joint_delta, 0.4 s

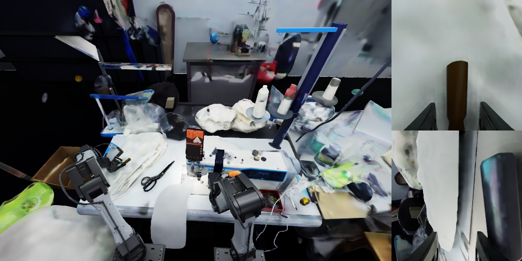R joints 23 107 24 60 20 97, 392 -111 44, 93 1 -36, -36 -2 -93, 32. L joints 41 132 99 -49 44 78, 425 424 40, 53 -46 -71, -65 -76 1, 36. Camera -120 -37 882, 70 4 -71, 5 -100 0

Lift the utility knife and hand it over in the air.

R498515501490487499499 L523473575347502539501
